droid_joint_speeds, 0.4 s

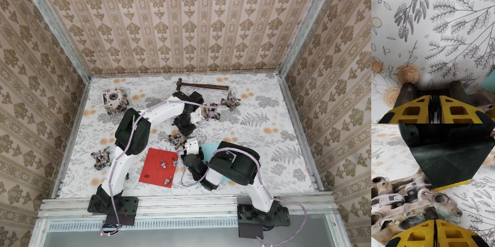R joints 63 121 34 64 40 16, 287 15 35, 89 33 -31, 34 -94 -1, 0. L joints -38 131 108 -67 1 14, 347 29 45, -1 -2 -100, -79 -62 2, 6. Camera -152 -30 946, 52 6 -85, 7 -100 -3

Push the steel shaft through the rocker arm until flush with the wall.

[0.00, 0.00, 0.00, 0.00, 0.00, 0.00, 1.00, 0.00, 0.00, 0.00, 0.00, 0.00, 0.00, 1.00]
